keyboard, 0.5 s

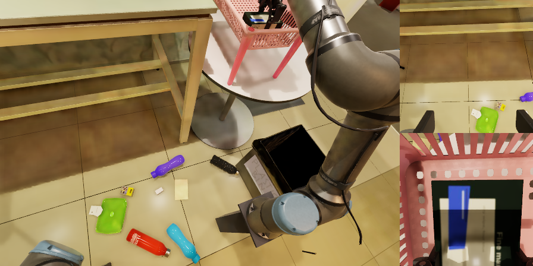R 320 401 752, 0 100 1, -28 -1 96, 72. L -523 341 110, -17 88 45, 94 1 33, 88. Camera 1394, 13 87 47, 99 -15 0

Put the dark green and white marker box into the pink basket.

R> d2 f9 w3 q1 x25
